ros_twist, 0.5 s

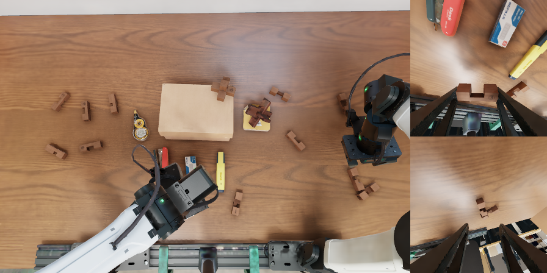R 230 -396 85, -35 -28 -90, 4 -96 28, 52. L 130 55 57, 2 -14 -99, 43 -89 13, 61. Camera 145 4 705, 25 1 -97, 0 -100 -1

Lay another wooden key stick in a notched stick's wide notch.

right_twist: {linear: {x: 0.002, y: -0.016, z: -0.026}, angular: {x: 0.29, y: 0.04, z: 0.24}}
right_gripper: {position: 0.052}
left_twist: {linear: {x: 0.000, y: 0.000, z: 0.000}, angular: {x: 0.00, y: 0.00, z: 0.00}}
left_gripper: {position: 0.020}
